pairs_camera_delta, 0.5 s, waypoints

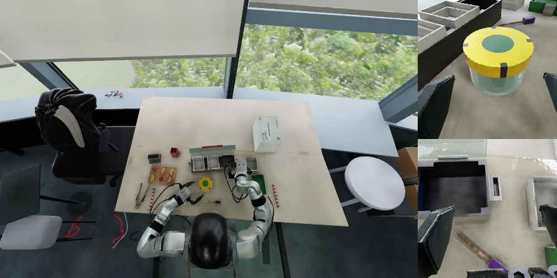R 157 153 996, -1 -38 92, 100 -5 0, 81. L -58 267 983, 80 -39 45, 57 74 -37, 80. Camera 1050, -1 -43 -90

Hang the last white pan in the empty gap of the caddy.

R: position x=+88 y=+12 z=+21 rotation rx=+1.6 ry=+0.2 rz=+1.8 grip=+1 | L: position x=+0 y=+0 z=+0 grip=+1
